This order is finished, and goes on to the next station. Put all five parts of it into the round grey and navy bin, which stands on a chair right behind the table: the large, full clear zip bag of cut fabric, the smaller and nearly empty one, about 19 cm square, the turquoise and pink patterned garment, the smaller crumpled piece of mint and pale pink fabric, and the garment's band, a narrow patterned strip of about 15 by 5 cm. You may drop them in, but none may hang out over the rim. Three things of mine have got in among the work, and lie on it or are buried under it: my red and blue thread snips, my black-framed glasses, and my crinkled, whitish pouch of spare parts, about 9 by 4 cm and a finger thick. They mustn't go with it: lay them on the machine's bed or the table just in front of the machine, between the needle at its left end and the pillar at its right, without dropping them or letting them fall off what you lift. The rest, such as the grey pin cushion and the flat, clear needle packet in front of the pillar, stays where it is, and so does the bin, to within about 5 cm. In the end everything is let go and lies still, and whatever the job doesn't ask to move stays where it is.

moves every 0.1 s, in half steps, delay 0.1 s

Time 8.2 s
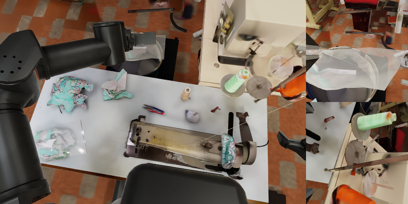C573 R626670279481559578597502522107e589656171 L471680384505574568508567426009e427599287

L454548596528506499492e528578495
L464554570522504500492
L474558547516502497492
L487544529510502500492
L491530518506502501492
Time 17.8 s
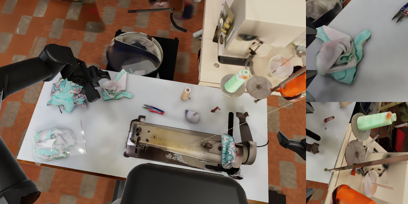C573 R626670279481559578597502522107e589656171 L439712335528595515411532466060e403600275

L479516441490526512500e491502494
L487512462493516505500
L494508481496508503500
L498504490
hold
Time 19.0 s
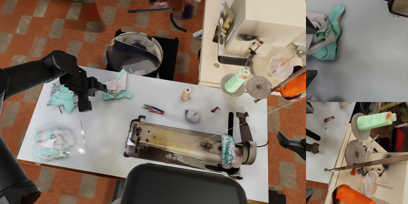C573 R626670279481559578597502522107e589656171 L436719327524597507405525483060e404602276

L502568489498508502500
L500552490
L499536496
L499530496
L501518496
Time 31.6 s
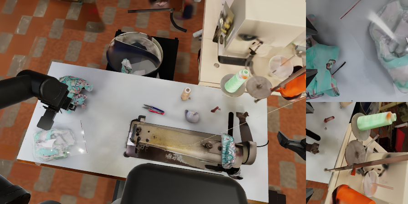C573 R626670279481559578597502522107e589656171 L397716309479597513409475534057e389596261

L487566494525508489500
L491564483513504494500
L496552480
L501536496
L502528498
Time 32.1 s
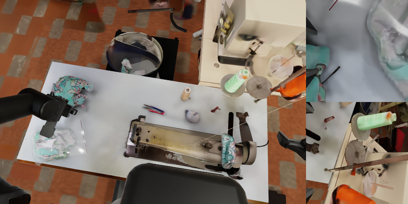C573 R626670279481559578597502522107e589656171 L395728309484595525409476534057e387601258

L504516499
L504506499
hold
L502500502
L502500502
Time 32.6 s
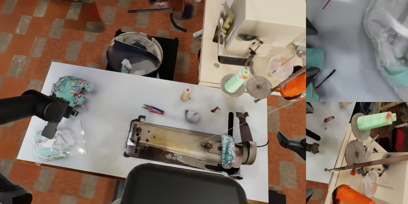C573 R626670279481559578597502522107e589656171 L395730308484596524409476535057e388602260

hold
hold
hold
hold
hold
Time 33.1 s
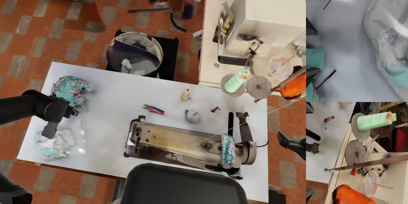C573 R626670279481559578597502522107e589656171 L395730308484596525409476535057e388602260

L502500502502500500460
L502500500502500500460
L500500498500500500460
L498500500500500500474
L498500500500500500486
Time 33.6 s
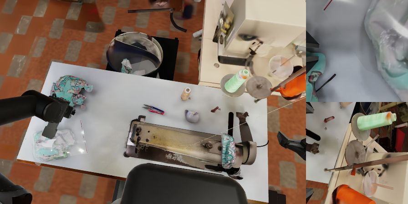C573 R626670279481559578597502522107e589656171 L395730308484596525409476534010e388602260

hold
hold
hold
hold
hold
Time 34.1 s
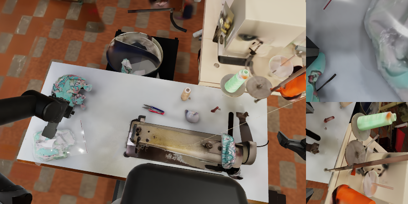C573 R626670279481559578597502522107e589656171 L395730308484596525409476534000e388602259

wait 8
L500498500500500500540
L500496500500500500540
L498492500500500500540
L496490501500500500527
L494494501500500500514
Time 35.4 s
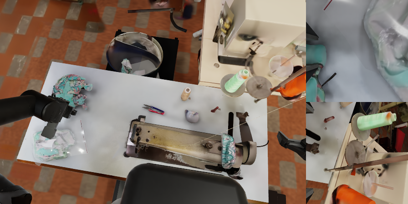C573 R626670279481559578597502522107e589656171 L395729308484596525409476535048e388602259

L494496501500500500506
L492504499
L492508501
L494512499
L496512499
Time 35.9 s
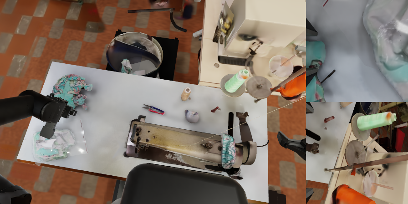C573 R626670279481559578597502522107e589656171 L393730308485596525409476534053e388602259

L495510497
L496508499
L498504498
hold
hold
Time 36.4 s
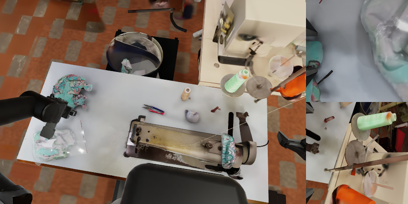C573 R626670279481559578597502522107e589656171 L393731308484596525409476535054e388603259

hold
L500502498500500500460
L500502498500500500460
L500500500500500500460
L500500500500500500476
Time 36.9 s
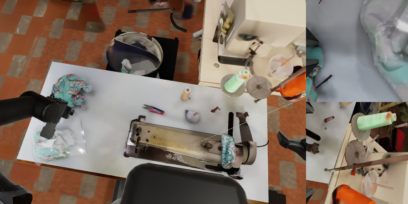C573 R626670279481559578597502522107e589656171 L393731308485596525409476535011e388603259

L500500500500500500490
hold
hold
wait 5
L502486498500500500540
L505474495500500500540
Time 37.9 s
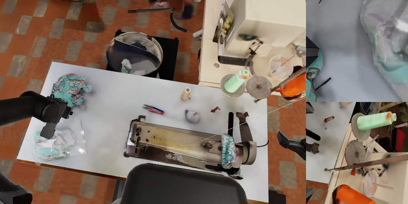C573 R626670279481559578597502522106e589656171 L393731307485596525409476535008e388602259

L516446499503500506538
L529424501504500509519
L560428516508500523507
L579442532515502536500
L602464538514506544500
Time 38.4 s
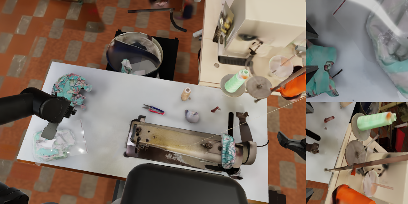C573 R626670279481559578597502522106e589656171 L401716309466589529415458532046e391600261

L604478538513506550500
L604494548512508555500
L595504556514508556500e646574587
L578516561513506550500e645580559
L561526556510504543500
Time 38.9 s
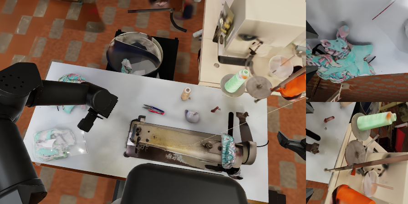C573 R626670279481559578597502522106e589656171 L422713322430559541446419525046e416609281

L538520544508502531500
L525516528506502519500
L508510511502502510500
L502504502
hold
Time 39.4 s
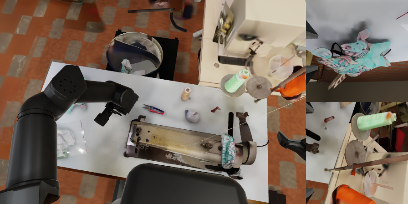C573 R626670279481559578597502522106e589656171 L427716329423546544460411522046e435620284

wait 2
L489504508
L478510514500498502500
L467514520503498504500
L463518523
L467516518501500504500
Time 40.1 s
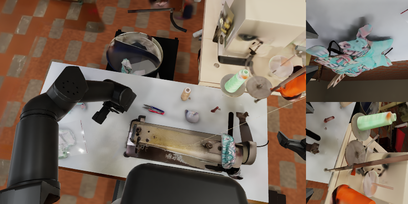C573 R626670279481559578597502522106e589656171 L423718332422544544461410521046e435621284

L474512513
L481512509
L483510509500502502500
L491506506
L498504500
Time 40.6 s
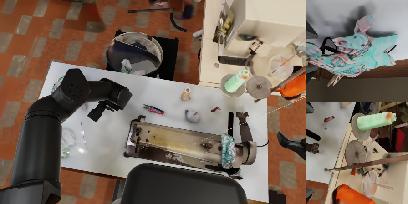C573 R626670279481559578597502522106e589656171 L416721335421542544463409521046e437624283

hold
hold
L500500500500500500460
L500500500500500500460
L500500500500500500466
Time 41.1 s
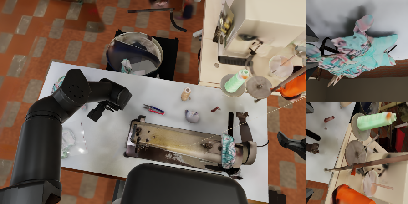C573 R626670279481559578597502522106e589656171 L417721335421542544463409521015e437624283

L500500500500500500486
hold
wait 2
L500498500
L500494500
L500490500
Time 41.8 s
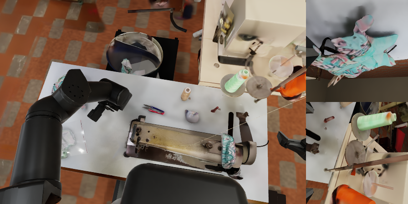C573 R626670279481559578597502522106e589656171 L417721335421542544463409521000e437624283

L500488502
L500490502
L500492502
L498494502
L500496502
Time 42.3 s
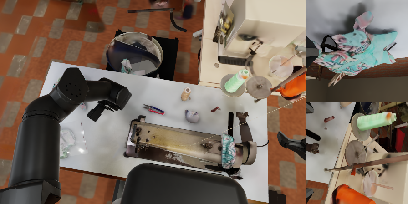C573 R626670279481559578597502522106e589656171 L417719335421542545464409521000e436623283

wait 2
L511496494504492499540
L522496486506488499540
L537504467511476496536
L542510450516466497516
L521528435518462497505
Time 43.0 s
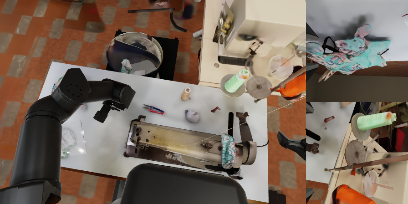C573 R626670279481559578597502522106e589656171 L422718330415540534460409507043e436625282

L496540423517462495500
L461536442511472496500
L443528466506484499500
L420514494502492502500
L406508509
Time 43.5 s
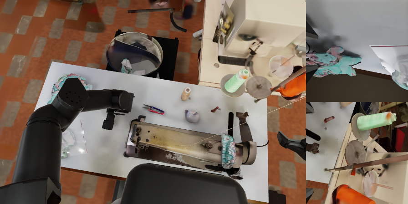C573 R626670279481559578597502522106e589656171 L414725319410540520458410490043e433630279

L417500513
L439498511
L461498509
L465498508
L471498507
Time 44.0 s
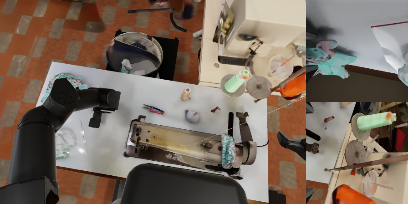C573 R626670279481559578597502522106e589656171 L400726322410539519458410490043e428630277

L473498507
L485498505
L492498503
hold
hold
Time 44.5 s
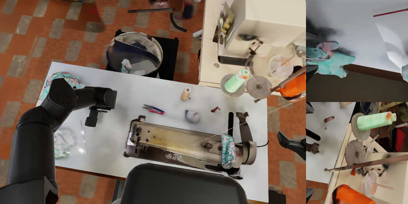C573 R626670279481559578597502522106e589656171 L396725322410539519459410489043e428630277

hold
hold
L498500500500500500460
L500500500500500500460
L500500500500500500469
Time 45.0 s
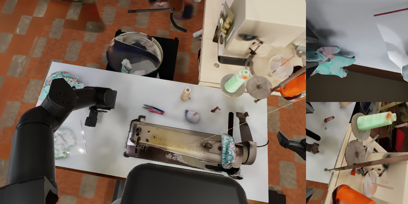C573 R626670279481559578597502522106e589656171 L396725323410539519459410489023e428630277

L500500500500500500488
hold
hold
hold
L500496500
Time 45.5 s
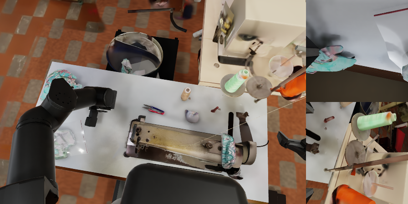C573 R626670279481559578597502522106e589656171 L396725323410539519459410489000e427629277

L500494500
L500492500
L500490500
L500492500
L502494500
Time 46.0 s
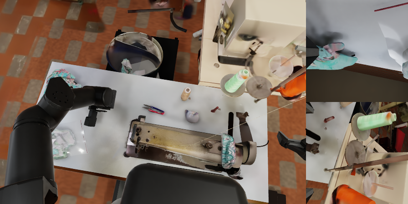C573 R626670279481559578597502522106e589656171 L396724323410539519459410489000e426628278

L502496500
hold
hold
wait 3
L506496499499502492500
L510494498495502485500
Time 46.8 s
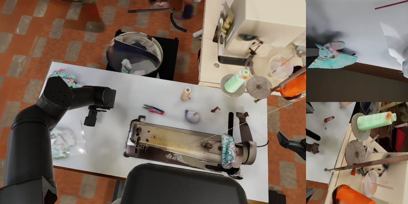C573 R626670279481559578597502522106e589656171 L397723322411540520457410490000e423625278

L514484498490502469500
L520474496486504456500
L511462502484506446500
L503456506483506442500
L487452508483504440500
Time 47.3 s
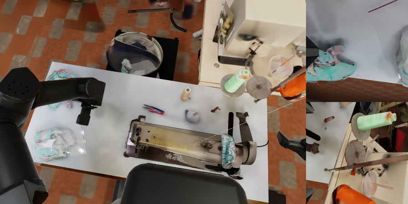C573 R626670279481559578597502522106e589656171 L400718320435575515425434505000e408611276

L480450512483504440500
L472452513486502446500
L472456515487502452500
L478468512490502467500
L483476509494500481500
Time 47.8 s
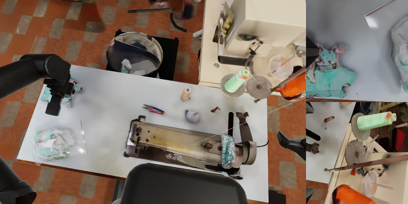C573 R626670279481559578597502522106e589656171 L396709322476597504404475516000e396598270

L494490503498500490500
L494496501
hold
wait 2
L502508500500500500540
L500514500500500500540
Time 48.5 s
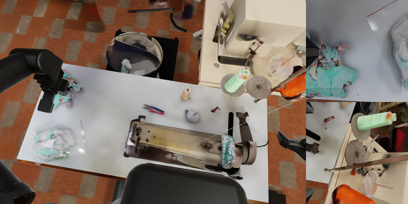C573 R626670279481559578597502522106e589656171 L395708323480598504403479516008e396598270

L500534498498500500540
L497548496498500500528
L497558492498500502516
L497562492498500502508
L499550492
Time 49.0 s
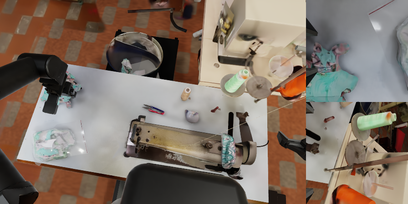C573 R626670279481559578597502522106e589656171 L395719323480598504403480515055e400602272

L499538492
L499528494
L499526496
L499522496
L499518496
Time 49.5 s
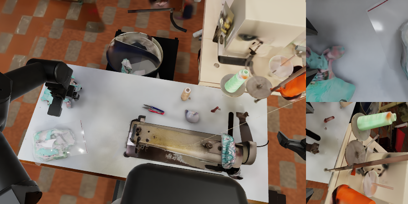C573 R626670279481559578597502522106e589656171 L395725323480598504403479516056e403607274

L499512496
L500506498
hold
hold
hold
L498502498500500500460
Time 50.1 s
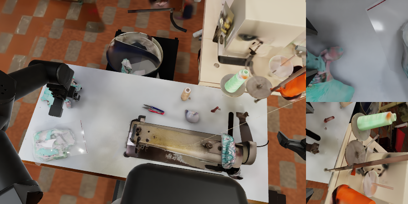C573 R626670279481559578597502522106e589656171 L395727322479598504403479516056e404608274

L498502498500500500460
L500500498500500500460
L500500500500500500474
L500500500500500500487
hold
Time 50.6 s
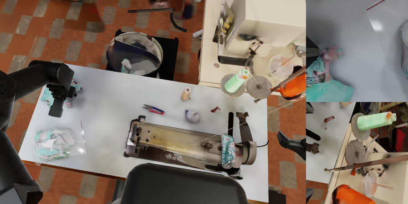C573 R626670279481559578597502522106e589656171 L395727322480598504403479516001e404608274

hold
hold
hold
hold
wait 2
L500500500500500500540
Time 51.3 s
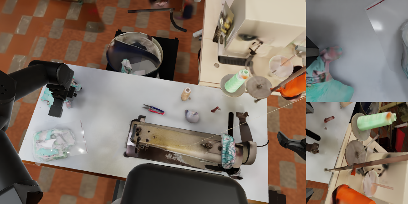C573 R626670279481559578597502522106e589656171 L395727322480598504403479516000e404608274

L500500500500500500540
L500500500500500500540
L500500500500500500529
L500500500500500500516
L500500500500500500508
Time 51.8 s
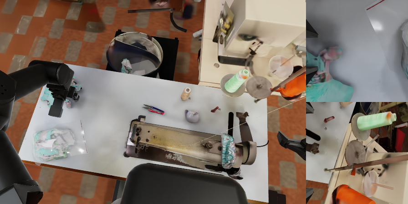C573 R626670279481559578597502522106e589656171 L395727322480598504403479516054e404608274

hold
hold
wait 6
L498510500
L496518501
L494524499
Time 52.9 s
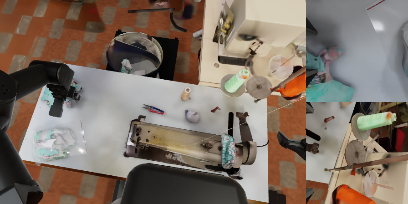C573 R626670279481559578597502522106e589656171 L395728323480598504403479516056e404609274

L491526497
L495516497
L497508496
hold
hold
